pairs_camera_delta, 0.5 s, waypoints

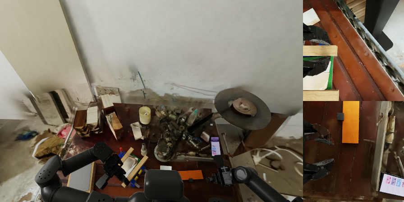R 414 544 1071, -3 52 86, 100 -4 6, 39. L -172 536 1024, 21 77 61, -77 -25 59, 31. Camera 1226, 1 -68 -74

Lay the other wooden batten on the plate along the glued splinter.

R: position x=+0 y=+0 z=+0 grip=+1 | L: position x=-7 y=+1 z=+4 rotation rx=-0.6 ry=-1.3 rz=-1.9 grip=-31
